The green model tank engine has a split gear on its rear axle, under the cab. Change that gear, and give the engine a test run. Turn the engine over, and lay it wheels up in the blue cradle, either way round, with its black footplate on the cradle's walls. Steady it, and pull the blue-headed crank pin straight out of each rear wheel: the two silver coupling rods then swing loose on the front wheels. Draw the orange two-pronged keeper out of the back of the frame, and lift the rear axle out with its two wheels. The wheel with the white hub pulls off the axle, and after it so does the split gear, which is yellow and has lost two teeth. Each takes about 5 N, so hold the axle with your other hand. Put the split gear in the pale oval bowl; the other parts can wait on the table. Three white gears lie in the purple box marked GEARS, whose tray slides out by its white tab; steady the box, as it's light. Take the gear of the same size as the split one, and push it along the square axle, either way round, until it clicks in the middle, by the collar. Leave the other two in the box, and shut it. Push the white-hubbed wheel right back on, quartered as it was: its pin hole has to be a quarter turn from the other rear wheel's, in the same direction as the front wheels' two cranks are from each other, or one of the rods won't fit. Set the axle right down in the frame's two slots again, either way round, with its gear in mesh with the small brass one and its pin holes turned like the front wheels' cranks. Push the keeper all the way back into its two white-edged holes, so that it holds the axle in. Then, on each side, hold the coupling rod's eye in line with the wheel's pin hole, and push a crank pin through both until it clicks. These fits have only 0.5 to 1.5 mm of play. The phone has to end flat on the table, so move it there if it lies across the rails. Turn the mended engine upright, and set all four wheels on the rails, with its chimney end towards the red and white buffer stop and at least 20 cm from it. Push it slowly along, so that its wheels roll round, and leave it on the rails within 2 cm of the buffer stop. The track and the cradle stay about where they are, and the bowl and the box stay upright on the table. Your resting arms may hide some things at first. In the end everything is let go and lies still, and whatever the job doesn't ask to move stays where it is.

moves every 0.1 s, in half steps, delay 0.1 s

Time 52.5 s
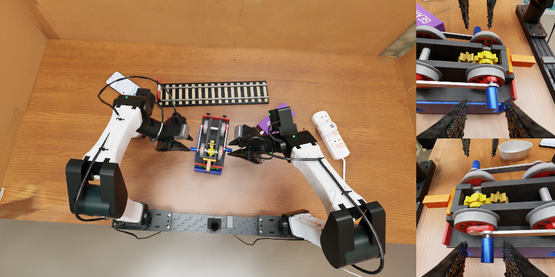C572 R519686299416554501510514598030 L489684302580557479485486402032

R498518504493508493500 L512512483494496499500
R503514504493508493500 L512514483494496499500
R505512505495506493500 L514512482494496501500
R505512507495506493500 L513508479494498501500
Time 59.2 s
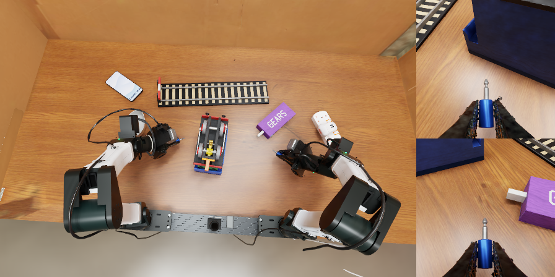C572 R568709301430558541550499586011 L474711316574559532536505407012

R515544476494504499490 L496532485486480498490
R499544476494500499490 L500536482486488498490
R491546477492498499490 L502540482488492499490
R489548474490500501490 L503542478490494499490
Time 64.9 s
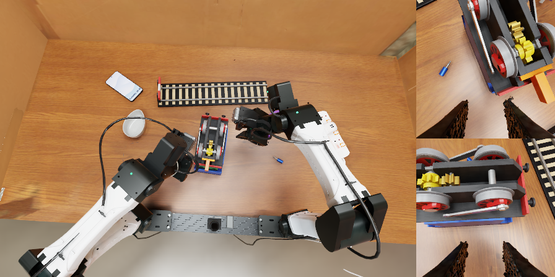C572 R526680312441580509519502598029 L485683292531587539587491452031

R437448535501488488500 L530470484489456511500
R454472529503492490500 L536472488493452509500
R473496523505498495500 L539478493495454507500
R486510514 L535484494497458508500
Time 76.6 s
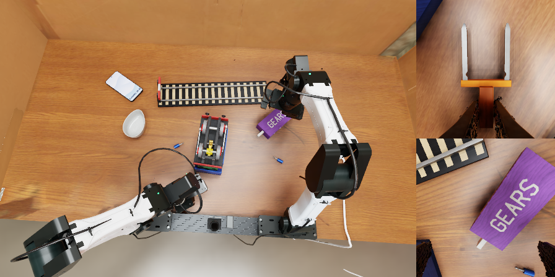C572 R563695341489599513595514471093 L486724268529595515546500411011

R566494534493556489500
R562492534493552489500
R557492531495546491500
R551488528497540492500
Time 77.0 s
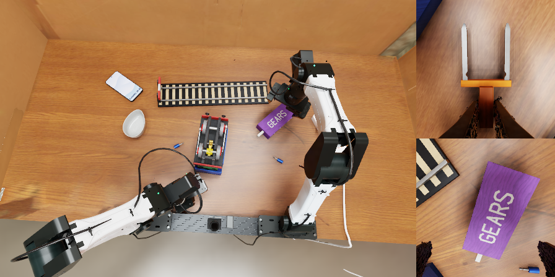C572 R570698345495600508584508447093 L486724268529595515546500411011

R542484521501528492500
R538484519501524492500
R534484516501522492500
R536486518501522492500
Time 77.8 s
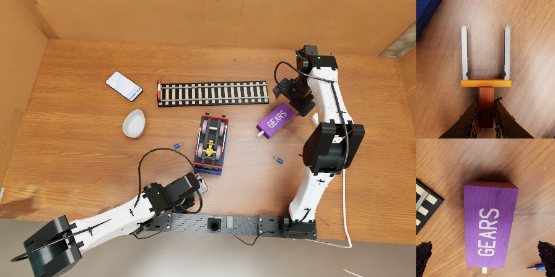C572 R576699348499600502571502429093 L486724268529595515546500411011

R525482511505510495500
R523482511505506495500
R521482509505504495500
R521482509505504495500
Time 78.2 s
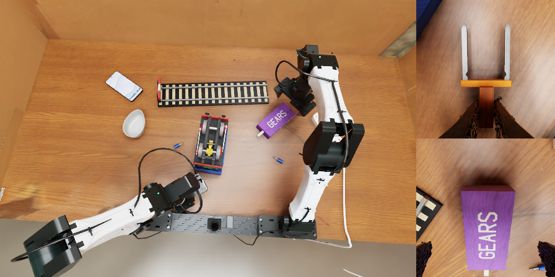C572 R577700349499600501567501426093 L486724268529595515546500411011

R521482509503504494500
R519484508503504494500
R513490506
R506498501
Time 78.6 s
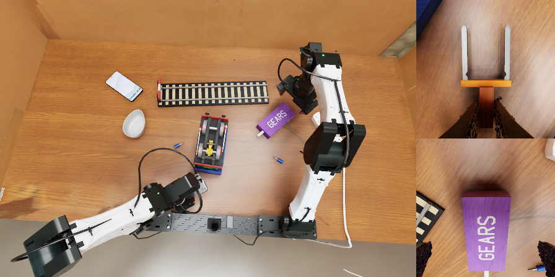C572 R579697350501600503566502425093 L486724268529595515546500411011

hold
hold
hold
hold
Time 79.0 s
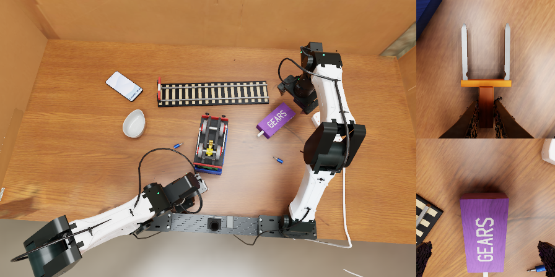C572 R580697350502600503566501425093 L486724268529595515546500411011

hold
R500528502 L500500502500500500523
R500556504502498502500 L500500500500500500523
R498572498 L500500500500500500517
R498574484492498501500
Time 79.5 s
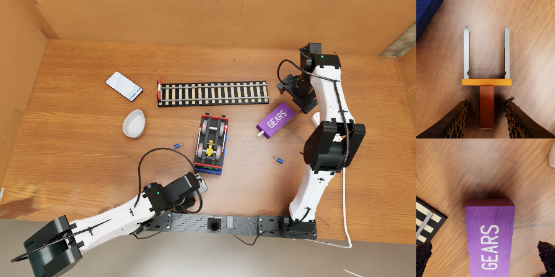C572 R580701352502600506566503425093 L486724268529595515546500411032

R496550483494498501500
R496532483494498501500
R496520485 L500484500
R497516490 L500470500
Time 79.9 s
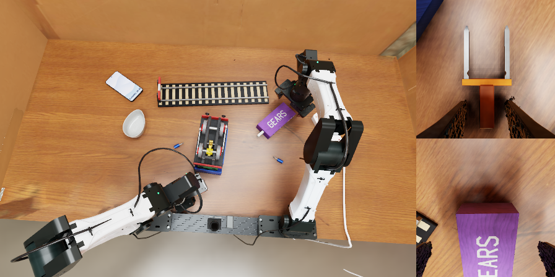C572 R580707351502600504566502425093 L486724268529595515546500411033

R497516490 L510438503
R497516490 L525410511505498493500
R497514490 L529418514507498491500
R497508494 L545428511505496491500
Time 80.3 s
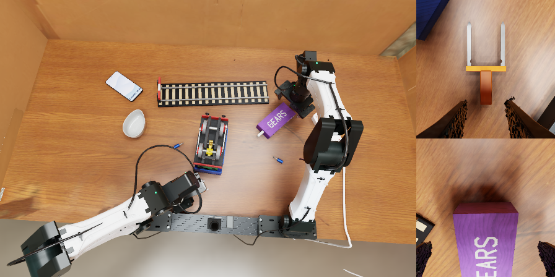C572 R580708350502600503566501425093 L484717267526596513547500412033

R498502498 L558434507503498494500
L569428508502496496500
L549448508502494498500
L547450508502492498500
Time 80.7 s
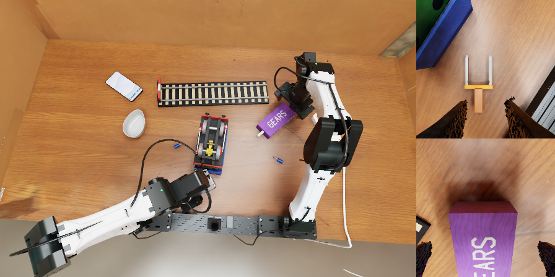C572 R580709350502600502566500425093 L493707268528595514547499412033

L554442506504492498500
L569430508504494497500
L551446508504494497500
L551452514502492498500
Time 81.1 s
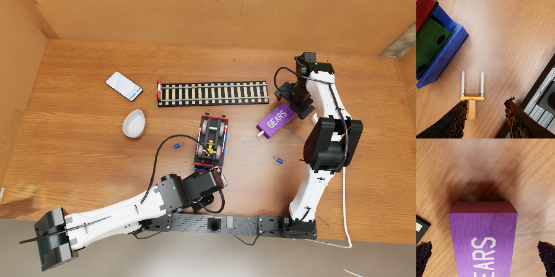C572 R580709350502600502566500425093 L501700269528595514549499413033

L556450517502492500500
L572440523504494498500
L552454516504496497500
L549464528504496498500
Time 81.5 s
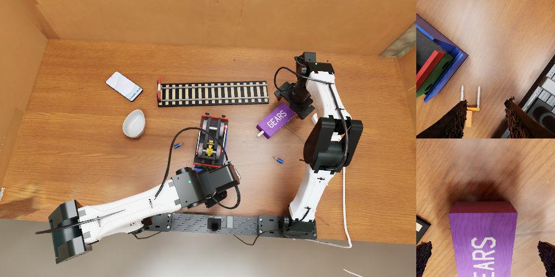C572 R580709350502600502566500425093 L510693272527595515552499414033

L552470538502494500500
L566466552502494498500
L544474540
L541480545502496498500
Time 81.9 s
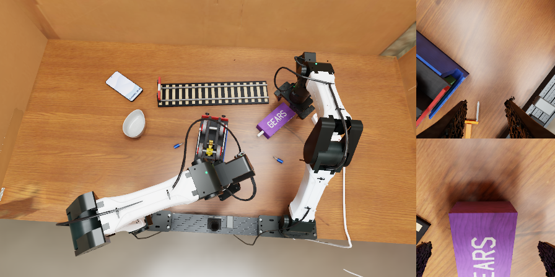C572 R580709350502600502566500425093 L518690276526595515553499415033

L546484554502496500500
L558486567502494500500
L541490547
L539494547
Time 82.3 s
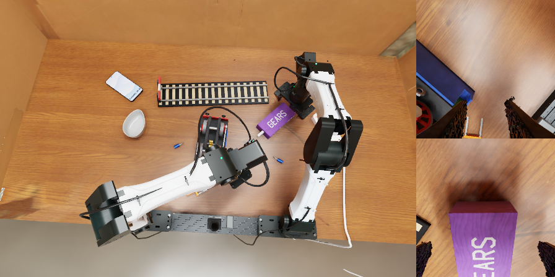C572 R580709350502600502566500425093 L526688286525595517558499418033

L542498555502498498500
L552504569500496500500
L538504549
L538506549
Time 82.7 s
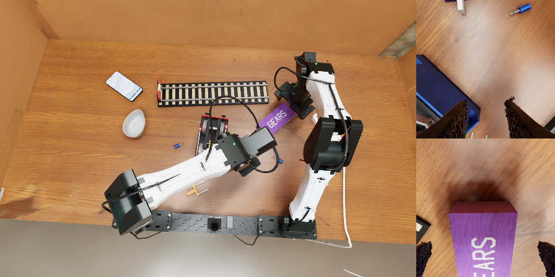C572 R580709350502600502566500425093 L532689294524595518560500420033

L540508555502500498500
L546516568502498498500
L534516548
L534518548500498498500
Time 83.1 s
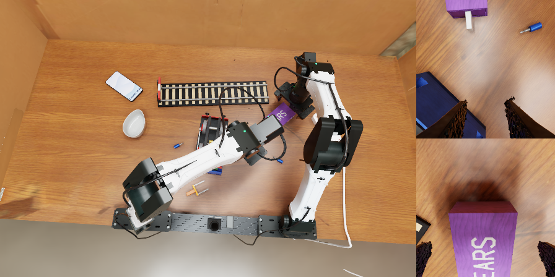C572 R580709350502600502566500425093 L538693304523596519562501422033

L540520555
L546528568500496496500
L532524548
L531526544
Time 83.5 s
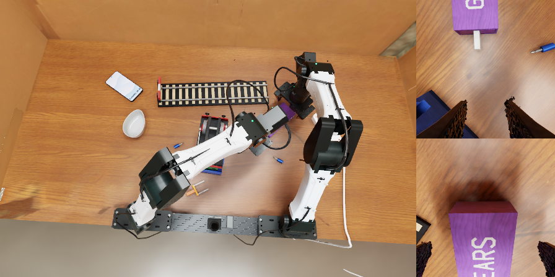C572 R580709350502600502566500425093 L543698312522596519565500424033

L535522545500500498500
L534524548502498498500
L527528542
L518520530
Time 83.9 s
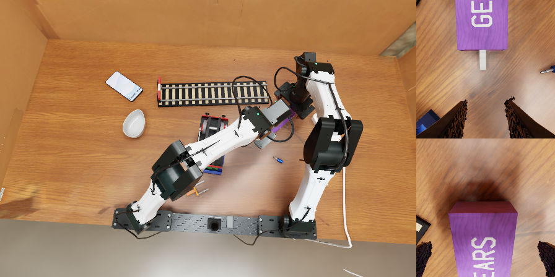C572 R580709350502600502566500425093 L548703319522596520566500425033

L517516524
L514514518
L512516516
L512516514
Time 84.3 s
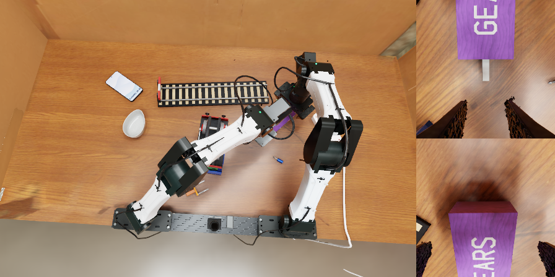C572 R580709350502600502566500425093 L549706322521596520567500425033

L510518513
L510518513
L508516513
L507512511
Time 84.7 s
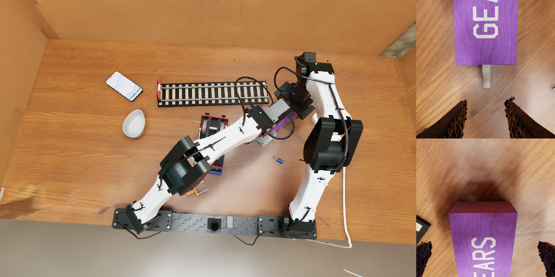C572 R580709350502600502566500425093 L550709323522596520567500425033

L505508509
L505506507
L505504507
L505506507
L505506507
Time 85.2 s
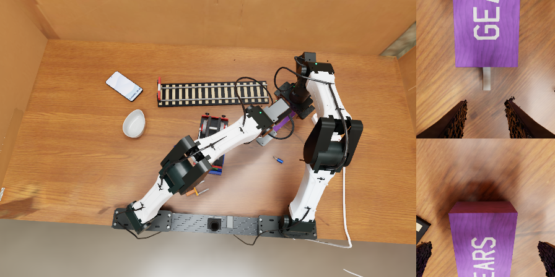C572 R580709350502600502566500425093 L551710323522595520567501425033

L505502507
L503498504
L504494502
L502496500
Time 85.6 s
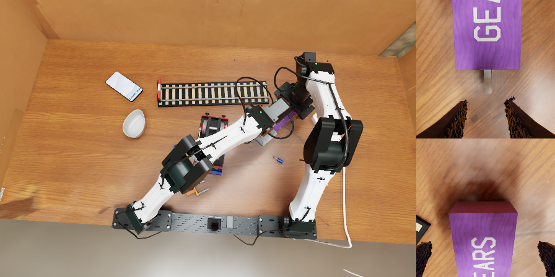C572 R580709350502600502566500425093 L551711324522596520566501425033

hold
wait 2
R500510500 L504508500498498498500
R500520500500498502500 L508518501
R498530498 L508530501
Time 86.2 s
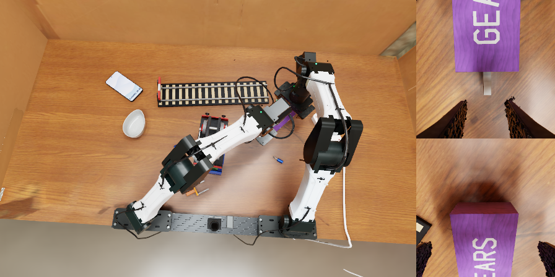C572 R580709351502600504566501425093 L552711324523595521566500425033

R499542490 L504540500498496502500
R499546488494498501500 L500542500496496503500
R500546486492498501500 L498540498496496503500
R500546484492498501500 L498536498
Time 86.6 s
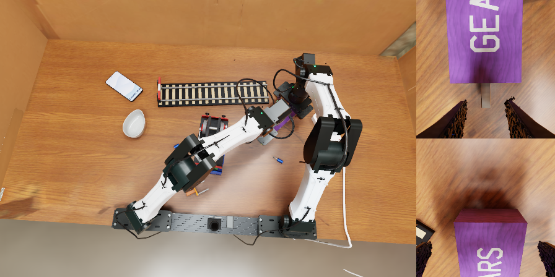C572 R580711352502600506566503425093 L553715325524595521566500425033

R500540484492498501500 L496524498
R500538484492498501500 L494524497
R502538486492498501500 L494528497
R502540486492498501500 L494534497496496503500
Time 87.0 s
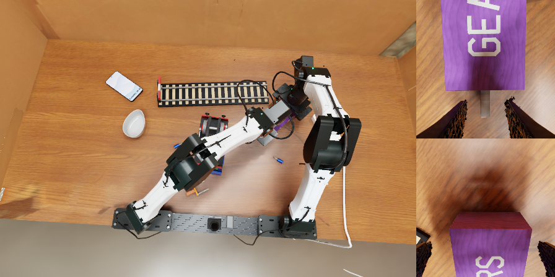C572 R580714352502600506567504425093 L554717326524595521566500425033

R500542484492498501500 L493536495496496503500
R500536484492498501500 L491528495496496503500
R502530484492498501500 L489522495496496503500
R502526484492498501500 L487522492495496505500
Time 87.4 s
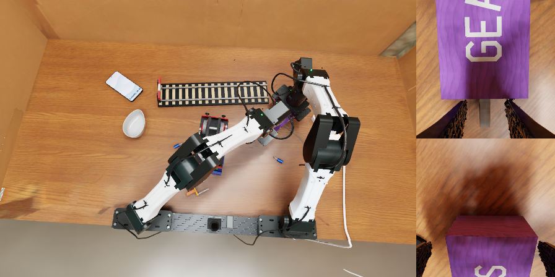C572 R580716352502600506567504426093 L555719327525595521566500425033

R502526484492498499500 L489522493495498505500
R502526484492498499500 L489522493495498505500
R502526484492500501500 L489520493496496503500
R501520488494500501500 L489514493
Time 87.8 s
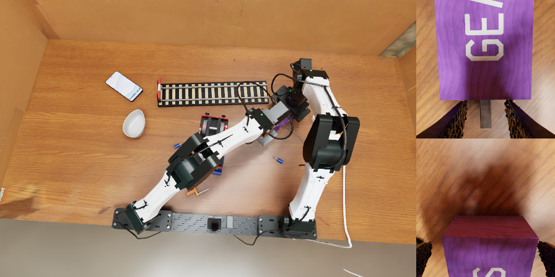C572 R580718351502600505567503426093 L555720327524595521566500425033

R501512492 L489512493
R502504498 L493508495
hold
hold
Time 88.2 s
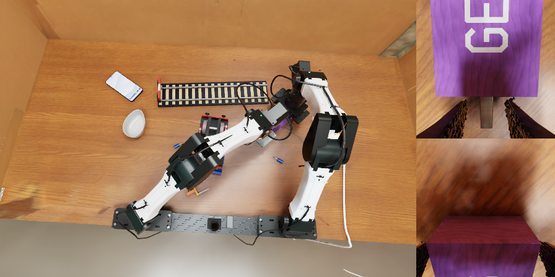C572 R580720350501600503567501426093 L554722326522595520567500426033

hold
hold
L502496500
L502496500
R500498502500500500468 L502494500502502500467
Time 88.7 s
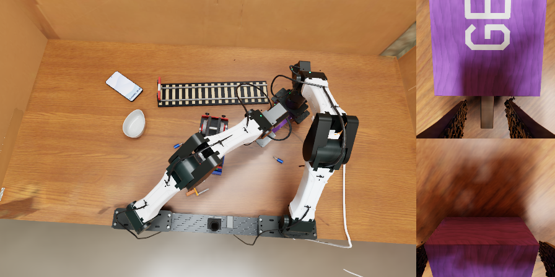C572 R580720350501600503567501426093 L553722326522596520567500426033

R500498502500500500468 L502496500500502500467
R500498502500500500485 L502496500500502500489
R500498500500500500492 L502496500502500500491
R500498500500500500492 L500496502502500500491
